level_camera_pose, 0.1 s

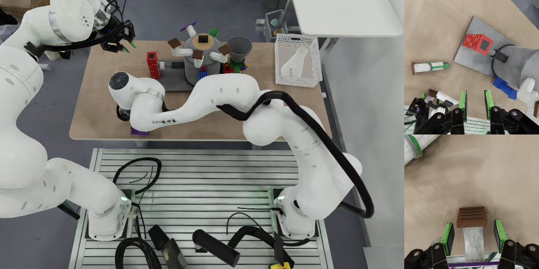R -252 983 519, 1 100 9, 100 -1 -5, 57. L -263 707 696, 29 93 23, 78 -37 51, 25. Camera 1009, 2 91 43, 100 -2 0
R437746380501600509600499495057 L434677424529593523578463551025

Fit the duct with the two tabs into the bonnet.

R437747380501600510600500495052
